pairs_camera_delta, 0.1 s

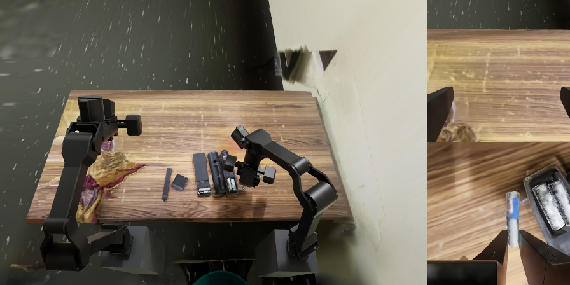R 127 141 975, -6 63 77, -95 -27 16, 7. L -314 -76 831, 0 -34 94, 100 0 0, 86. Camera 972, 1 -50 -86

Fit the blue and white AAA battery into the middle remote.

R: position x=-58 y=-6 z=+3 rotation rx=+5.0 ry=-5.8 rz=-11.6 grip=-7 | L: position x=+0 y=+0 z=+0 rotation rx=+0.1 ry=+0.0 rz=+0.0
